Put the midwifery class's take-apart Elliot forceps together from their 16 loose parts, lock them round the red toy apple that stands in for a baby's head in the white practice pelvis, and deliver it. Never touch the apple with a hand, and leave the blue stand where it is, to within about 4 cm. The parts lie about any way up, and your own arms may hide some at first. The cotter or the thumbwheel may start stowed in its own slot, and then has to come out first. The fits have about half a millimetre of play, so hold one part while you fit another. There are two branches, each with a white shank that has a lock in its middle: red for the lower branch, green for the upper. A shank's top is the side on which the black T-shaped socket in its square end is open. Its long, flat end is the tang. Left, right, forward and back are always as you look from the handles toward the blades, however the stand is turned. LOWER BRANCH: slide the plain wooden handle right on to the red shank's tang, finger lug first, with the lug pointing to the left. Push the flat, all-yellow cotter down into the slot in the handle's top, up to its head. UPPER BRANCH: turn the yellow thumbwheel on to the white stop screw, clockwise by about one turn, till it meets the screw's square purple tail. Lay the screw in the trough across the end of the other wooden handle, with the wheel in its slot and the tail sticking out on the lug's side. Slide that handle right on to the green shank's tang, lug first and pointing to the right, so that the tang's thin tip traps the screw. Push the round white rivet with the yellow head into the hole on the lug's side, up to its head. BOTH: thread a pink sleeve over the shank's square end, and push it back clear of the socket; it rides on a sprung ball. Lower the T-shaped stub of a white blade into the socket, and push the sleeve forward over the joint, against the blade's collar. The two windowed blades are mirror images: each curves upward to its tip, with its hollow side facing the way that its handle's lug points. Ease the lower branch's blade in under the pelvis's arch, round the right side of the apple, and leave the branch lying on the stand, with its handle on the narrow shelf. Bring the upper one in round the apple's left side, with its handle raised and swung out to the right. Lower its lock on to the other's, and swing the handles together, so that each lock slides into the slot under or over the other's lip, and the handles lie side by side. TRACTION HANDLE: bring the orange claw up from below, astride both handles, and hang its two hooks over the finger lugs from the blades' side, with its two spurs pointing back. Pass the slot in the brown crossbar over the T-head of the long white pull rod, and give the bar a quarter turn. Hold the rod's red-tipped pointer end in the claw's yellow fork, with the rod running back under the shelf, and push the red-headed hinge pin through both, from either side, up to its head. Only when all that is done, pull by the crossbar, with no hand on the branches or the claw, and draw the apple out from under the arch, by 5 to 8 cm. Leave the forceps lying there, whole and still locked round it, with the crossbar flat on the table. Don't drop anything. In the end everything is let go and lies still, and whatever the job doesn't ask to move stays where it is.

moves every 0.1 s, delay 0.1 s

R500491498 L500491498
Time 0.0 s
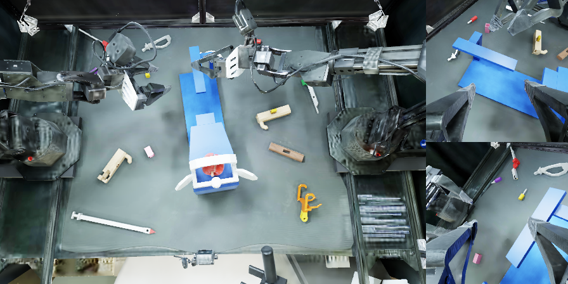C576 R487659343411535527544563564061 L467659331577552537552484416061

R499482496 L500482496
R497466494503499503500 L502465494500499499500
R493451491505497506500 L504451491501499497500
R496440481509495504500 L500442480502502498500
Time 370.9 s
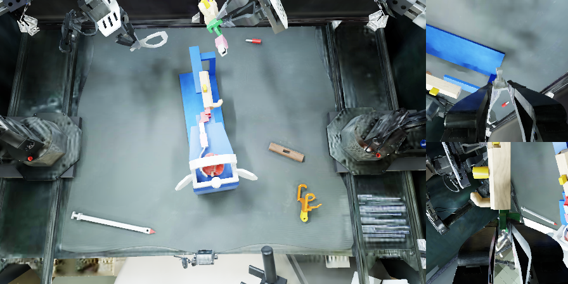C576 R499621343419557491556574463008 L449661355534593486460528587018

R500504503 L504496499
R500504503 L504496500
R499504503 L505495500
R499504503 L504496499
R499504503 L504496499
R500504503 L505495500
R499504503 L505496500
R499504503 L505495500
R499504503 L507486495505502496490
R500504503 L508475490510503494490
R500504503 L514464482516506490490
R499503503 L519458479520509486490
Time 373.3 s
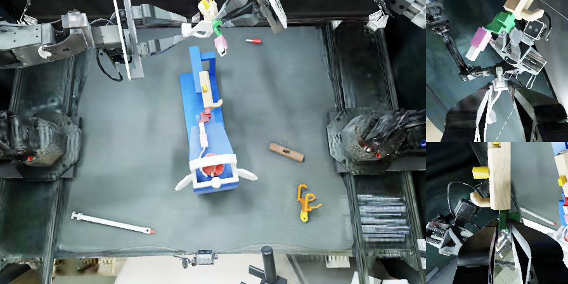C576 R499622343419558491557573463008 L490603326597507524482449584018

R500502501 L529466478521494469490
L527472483521491469490
L527490489522486472490
L527501496522482473490
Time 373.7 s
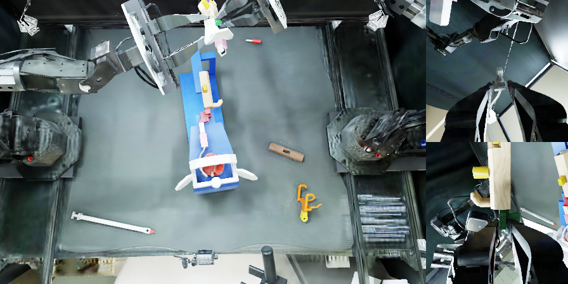C576 R499622343419558491557573463008 L499595321589467530455439566018

L527517505520480477490
L527529512518479482490
L522531515514483488490
L516527514510487492490
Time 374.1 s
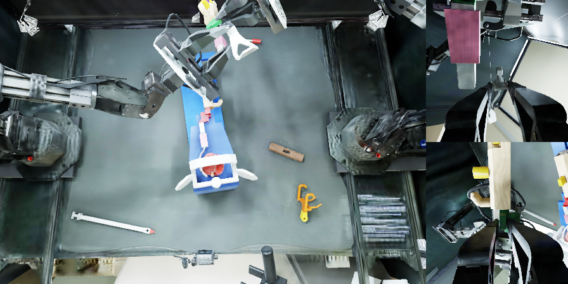C576 R499622344419558491557573463008 L508606324573444539432438539018

L501517507506492495490
L489509502504495497490
L490502500503498498490
L494499500
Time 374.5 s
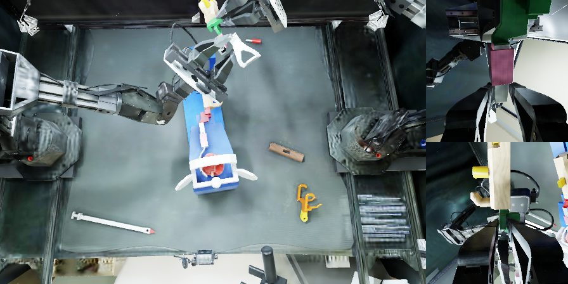C576 R499622344419558491557573462008 L508612326569440541428439532018

L497495500
L498493499
L501497499
L503501499501499499490
L503501499
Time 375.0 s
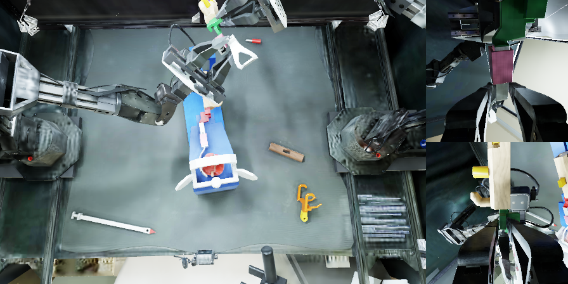C576 R499622344419558491557573462008 L507613326569440541428438532018

L502499500
L501497499
L501497499
L502497499
L501496499
L501496499
L501496499
L501496499
L501496499
L502496499
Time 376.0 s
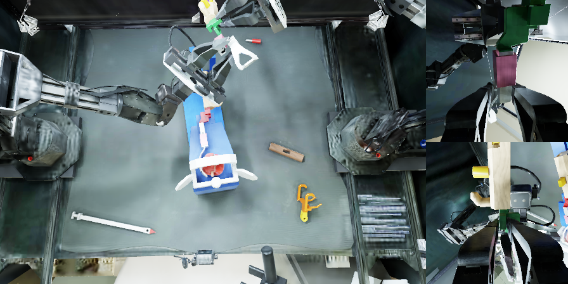C576 R499622344419558491557573462008 L507614326569440541428438531018

L501496499
L501498499
L501498499
L501498499
L500497499
L500497499
L500497499
L500497499
L501498499
L500497499
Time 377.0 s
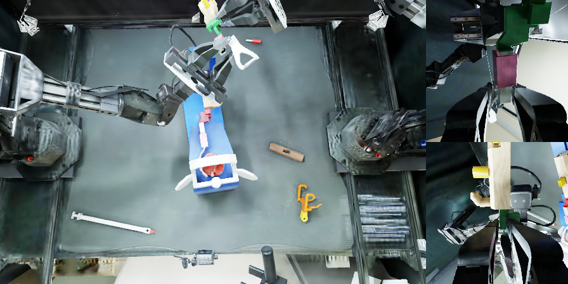C576 R499622344419558491557573462008 L508613326568440541427439531018

hold
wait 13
L498502499501501502490
R500501499 L494504499502502503490
L491505500502502504490
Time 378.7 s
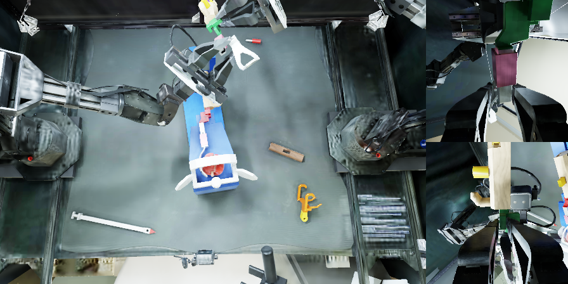C576 R499622344419558491557573462008 L508614325570440539429437531018

L489503502502502504490
L491502504
L493500505
L495499502
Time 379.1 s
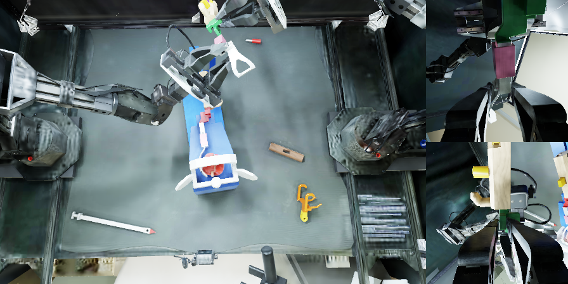C576 R499622344419558491557573462008 L506615323572441536431434531018

L496498498499500500490
L495498499
L496499499
L496498500
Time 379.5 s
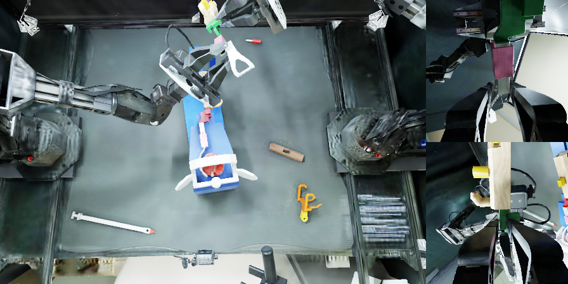C576 R499623344419558491557573462008 L506615323572441536431434531018

L496499500
L496498501
L496498500
L497500501
L497500501
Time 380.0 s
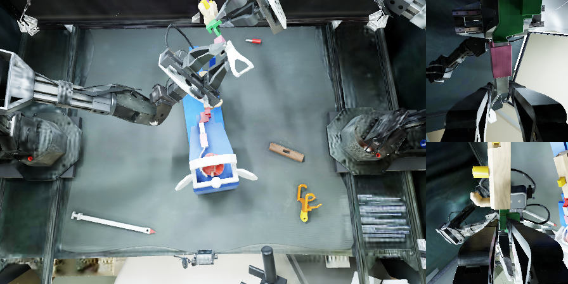C576 R499623344419558491557573462008 L506615323572441536431434531018

L497499501
L498500499
hold
hold
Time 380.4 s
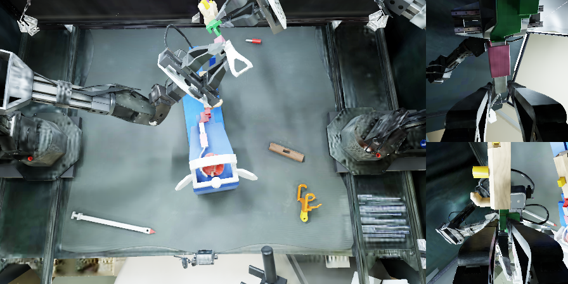C576 R499623344419558491557573462008 L505614323572441537431434531018

hold
L497502499499501500490
L496503499498501500490
L497502500
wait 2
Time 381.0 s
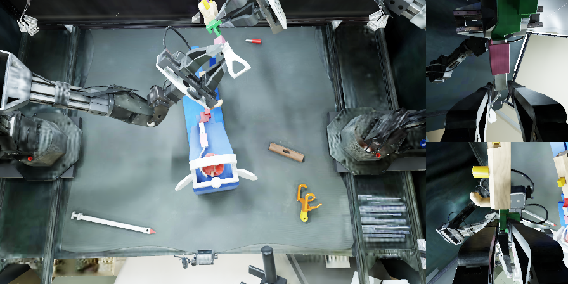C576 R499623344419558491557573462008 L504615323573442537432434532018

hold
hold
hold
hold
hold
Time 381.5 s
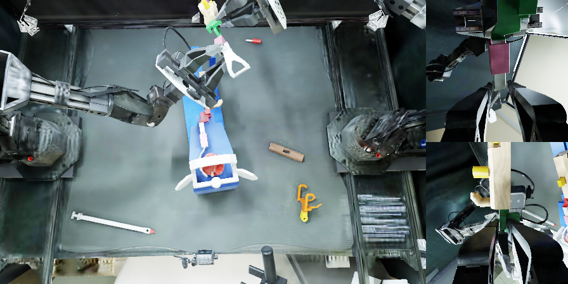C576 R499622344419558491557573462008 L504615323572442537431435533018

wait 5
L500501499
L501502497
L500502497
L500503496
L499503497
L498504498
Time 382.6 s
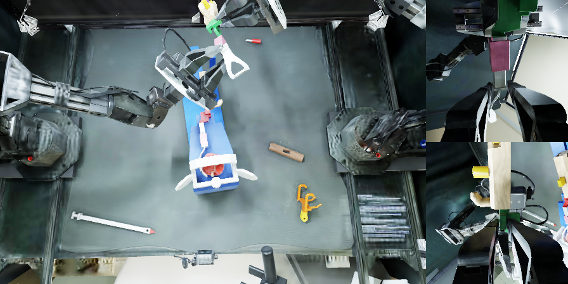C576 R499622344419558491557573462008 L504615322572442537431435533018

L498503498
L498504498
L498503499
L498503499
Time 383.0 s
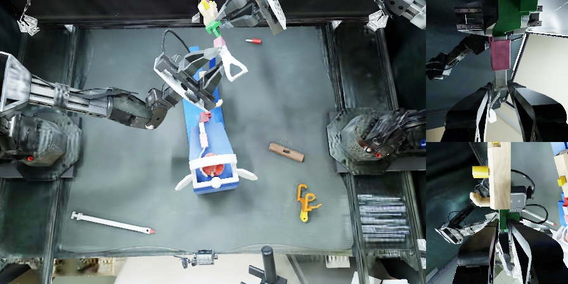C576 R499622343419558491557573463008 L503616322572442537431435533018

L499502500
hold
hold
hold
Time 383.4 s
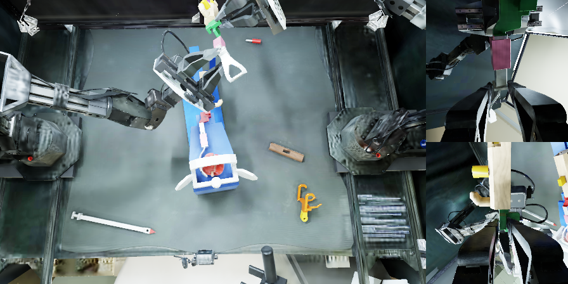C576 R499622343419558491557573463008 L503616321573442537431435533018

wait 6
L500500501500501500490
L500500500501502500490
L499500500502503500490
L499501500502503501490
L499500501502503500490
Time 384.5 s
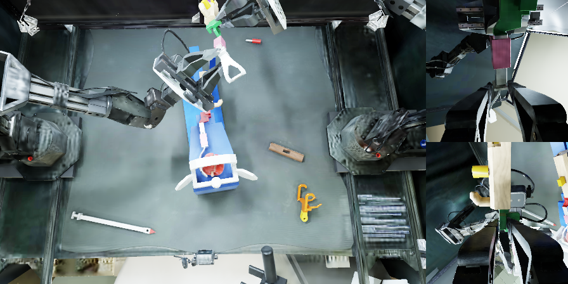C576 R499623344419558491557573462008 L503616321574442534432434534018

L500500501502503500490
L499499501
L498500500
L497501500
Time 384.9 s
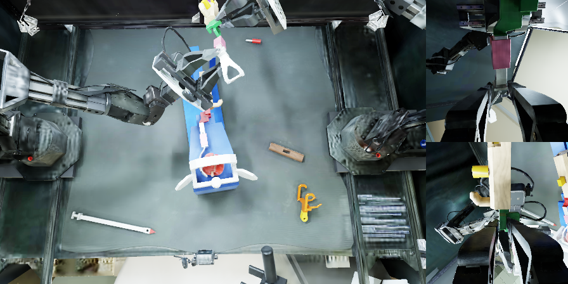C576 R499623344419558491557573462008 L502617321575441532433434534018

L497501500
L497500500
L497500499
L498500500
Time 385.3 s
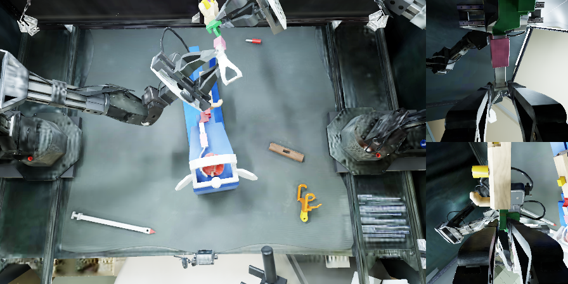C576 R499622344419558491557573462008 L502617321575441531433434534018

hold
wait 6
L499499500500500500519
L500500500500500500519
L500500500500500500516
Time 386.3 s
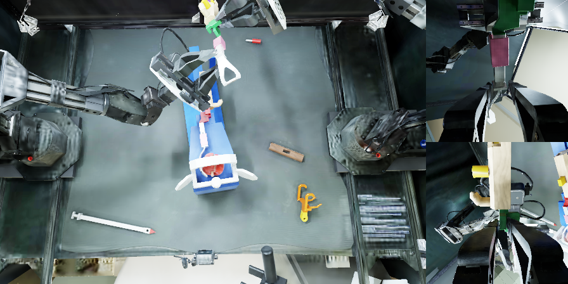C576 R499622343419558491557573462008 L501617321574441531433434534027

L501502500
L501502500
L502502500
L502502500
L502502500
L502502500
L502505506498500503500
L503507512497499506500
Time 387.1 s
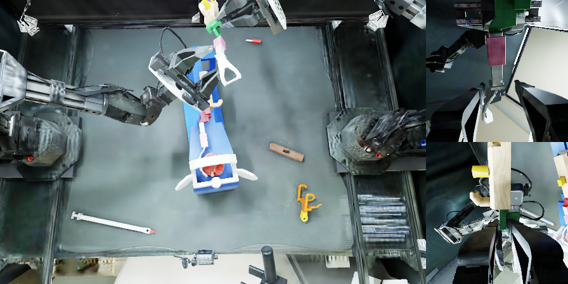C576 R499623343419558491557573462008 L501616321574441531433434535036

L504510516497498508500
L504511520496497509500
L503511521496497509500
L503511521496497509500
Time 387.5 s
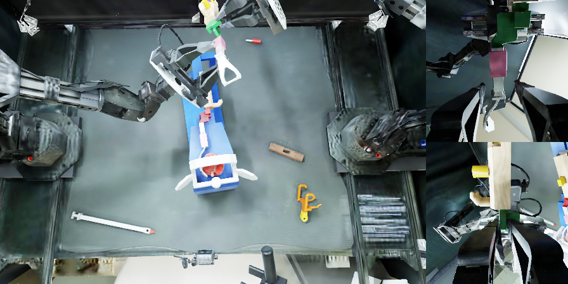C576 R499623344419558491557573462008 L502619326579449535438430537036

L503511520496497509500
L504512520496497509500
L503509513497498506500
L502506508498499503500
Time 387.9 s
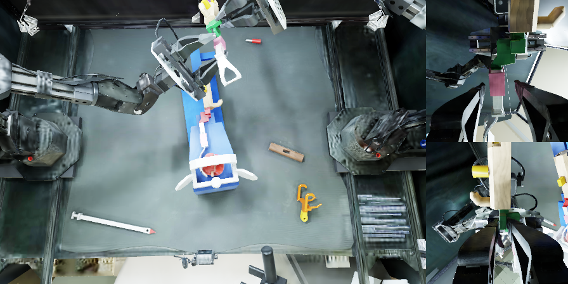C576 R499623344419558491557573462008 L502621331581456538443427538036

L501505504
L501504504
L502504504
L502504503
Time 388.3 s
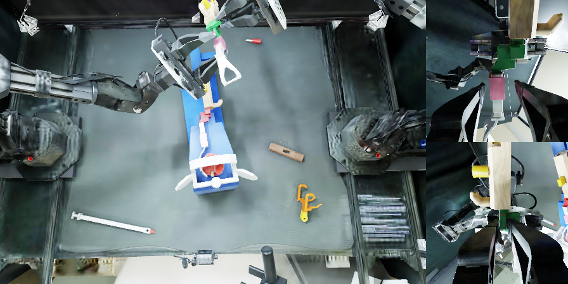C576 R499623344419558491557573462008 L502621331582458539444427539036

L501503503
L501503503
L501503503
L501503503
L502504503
L501504503
L502504503
L502504503
L502504503
L501504503
L502504503500499502464
L502504502500499502464
L501503502500499501478
L500501503500499500484
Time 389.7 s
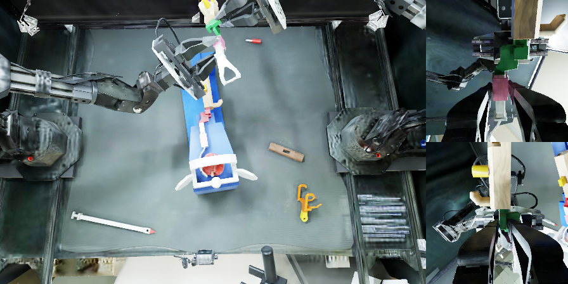C576 R499622344419558491557573462008 L502622331582459539444427539017

L500501503501499500484
L500502503501499501484
L500501503
L500501503
L500501504
L500501504
L500501504
L500501504
L500501504
L500501503
L500501503
L500501503
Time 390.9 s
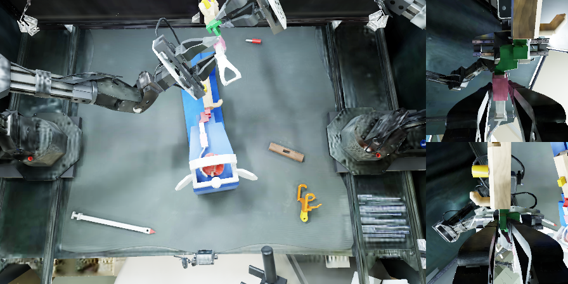C576 R499622344419558491557573462008 L502622332582459539445426539017

L500501503
L500501503
L500501503
L500500502
L500501502
L500500502
hold
hold
L500500502
L500500502
hold
L500500502
L500501502
L500500502
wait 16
L500498498
L500498495500500499490
L499496492
L499493489
L500494487501501500490
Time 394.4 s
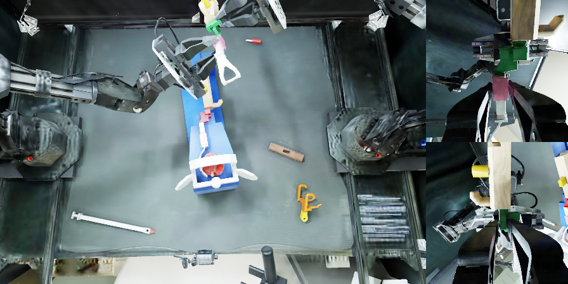C576 R499622344419558491557573462008 L502622332582459540445426538017

L499492485501502500490
L499490484500503501490
L499490481500504501490
L499488479501504500490
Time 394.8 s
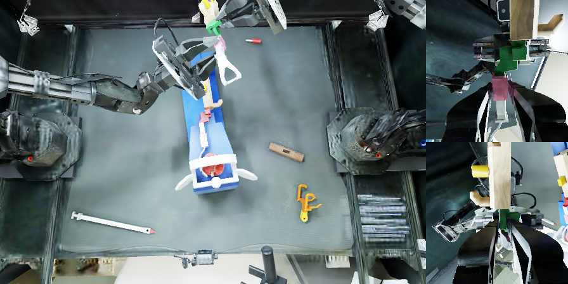C576 R499622343419558491557573462008 L502622332583461541446425538017

L499488477501503499490
L498486476501503497490
L498486474501503497490
L499486475501504497490
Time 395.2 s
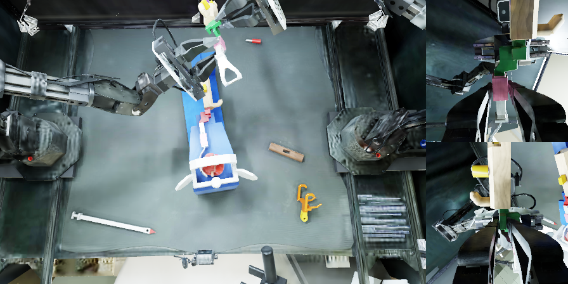C576 R499622343419558490557573462008 L502622331582462543446424537017

R501501503 L499486476501505497490
R501501504 L499486477501505496490
R501501503 L499486477502505497490
R501501503 L499486476502506497490
R501501503 L499486477501505497490
R501501503 L499486477501505497490
R501501502 L499486477501505497490
R501500503 L499486477502506497490
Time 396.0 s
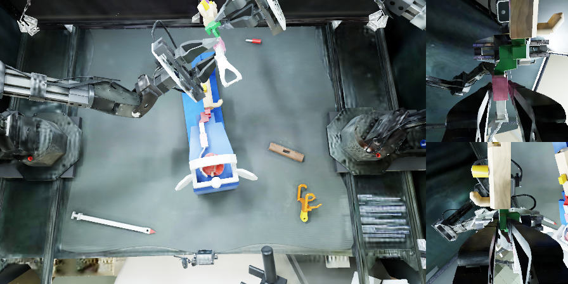C576 R499622343419558490557573463008 L502622330582462543446424537017

R501500503 L500486477502506497490
R501501503 L499486478501505497490
R501501503 L499487478501505497490
R501500503 L499486478501505497490
R501500502 L499486478501505497490
R501500503 L499487479501505497490
R501500503 L499487479501505497490
R501500503 L499486478501505497490
R501500502 L499487479501505497490
R501500503 L499487479501505497490
R501500503 L499486479501505497490
R500500502 L500487478501505497490
R501500503 L499487479501505497490
R501500503 L499487478502505497490
R501500503 L499487478502505497490
R501500502 L499487479501505497490
R501500503 L500487478501505497490
R501500502 L500487478501505497490
R501500502 L500500500500500500490
R501500502 L500500500
R501500503
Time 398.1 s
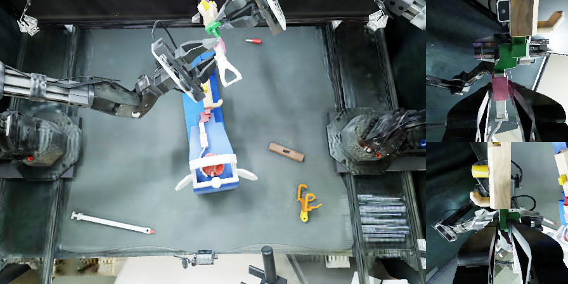C576 R499622343419558491557573463008 L502622331582462543446425537017

L500500496
L501500496
L501500496
L501500496
L500500495
L500500495
L500500495
L500500495
L500500495
L500500495
L500500495
L500500495
L500500495
L500500496
L500500496
L500500495
L500499495
L500500496
L500500496
L500500495
L500500496
L500500495
L501499493499500500490
L501497492498498500490
L502496491
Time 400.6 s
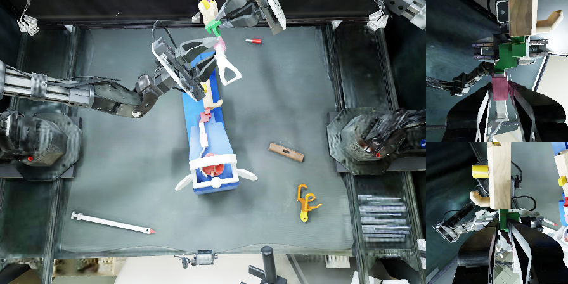C576 R499622343419558491557573462008 L502622331581462545445425536017

L502496490500500498490
L502495489502502496490
L502495489503504494490
L502495488503505495490
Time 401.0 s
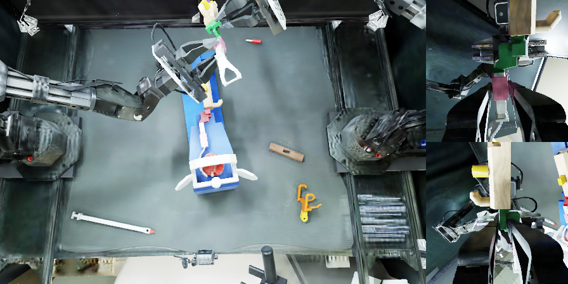C576 R499623343419558490557573462008 L502622330579461546443426536017

L502494488504505496490
L502495488502503500490
L502495488500502503490
L502494487499502505490
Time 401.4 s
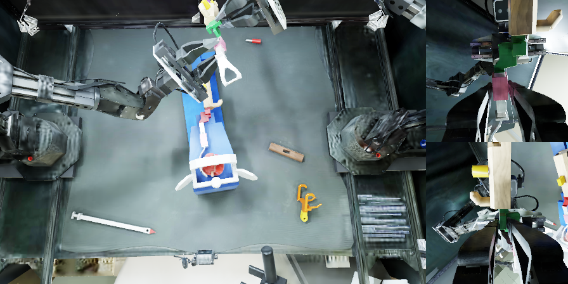C576 R499623344420559491557573463008 L503622331580460545443426535017

L502493486498502505490
R499499499 L502493485499502503490
L501493485500503502490
L501493485501505499490
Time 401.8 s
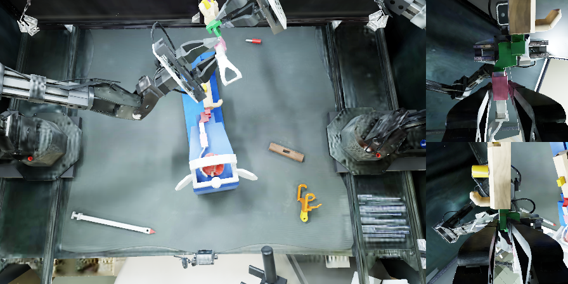C576 R499623344419558491557573462008 L503622331581465547446424536017

L502493484503506497490
L501494484504506495490
R498500497 L501496487504505495490
R499501497 L501499488502503498490
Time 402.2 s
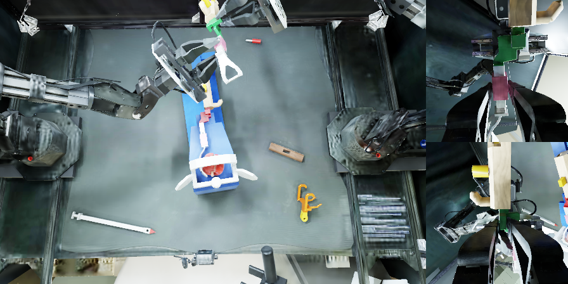C576 R499622344419558491556573462008 L503620330581461544444426536017

R499501497 L502499488500500501490
R499500497 L501498489
R499501497 L502498488
R499500497 L501497488
